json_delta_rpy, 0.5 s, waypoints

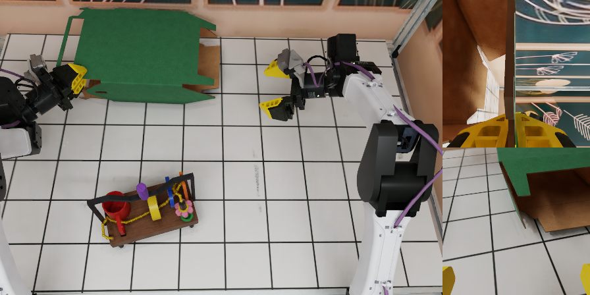R 512 -161 125, 18 91 -38, 98 -20 -1, 92. L 559 273 121, 70 -72 0, 0 0 100, 3. Camera 1 -4 859, 44 -5 -90, -3 -100 5

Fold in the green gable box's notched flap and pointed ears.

{"right": {"position": {"x": -0.2, "y": -0.8, "z": 0.2}, "rotation": {"roll": 0.0, "pitch": 0.4, "yaw": -0.5}, "grip": 1.00}, "left": {"position": {"x": 21.9, "y": -2.6, "z": -2.0}, "rotation": {"roll": -0.2, "pitch": 0.7, "yaw": 0.3}, "grip": 0.00}}
